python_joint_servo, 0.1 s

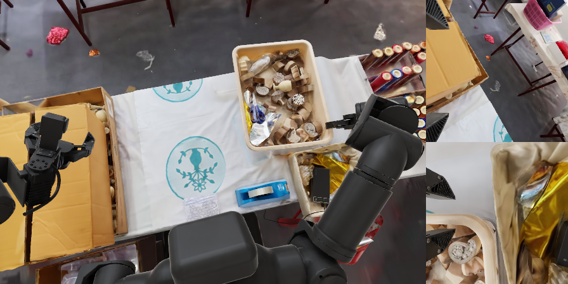R joints 56 -145 28 -77 34 -13 -40, 412 -551 97, 23 16 -96, 4 98 17, 44. L joints 38 94 73 -127 128 73 50, 443 347 406, 74 6 -67, -29 -87 -40, 107. Camera 142 -19 1119, 26 -4 -96, -16 -99 0
right.servo_j([0.981, -2.531, 0.490, -1.335, 0.593, -0.229, -0.691])
right.gripper.move(0.044)
left.servo_j([0.668, 1.647, 1.277, -2.220, 2.234, 1.269, 0.871])
left.gripper.move(0.107)

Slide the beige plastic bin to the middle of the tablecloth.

right.servo_j([1.027, -2.527, 0.460, -1.314, 0.578, -0.220, -0.673])
right.gripper.move(0.040)
left.gripper.move(0.108)
